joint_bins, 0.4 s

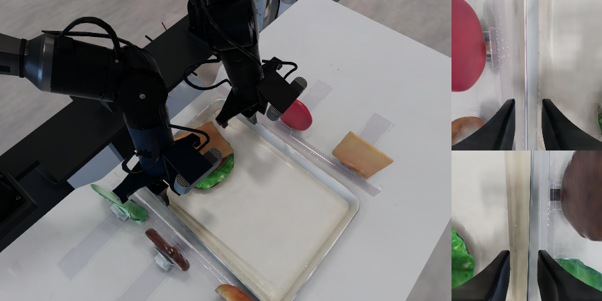R joints 52 107 -71 -20 64 61, 259 -79 73, 21 -21 -95, -1 -98 21, 20. L joints -41 99 -62 15 59 -47, 266 143 72, 13 18 -98, -2 -98 -18, 20. Camera 444 -132 544, -32 33 -89, 75 67 -2

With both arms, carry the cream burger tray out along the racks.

128 129 129 128 126 129 52 128 128 129 128 127 128 51
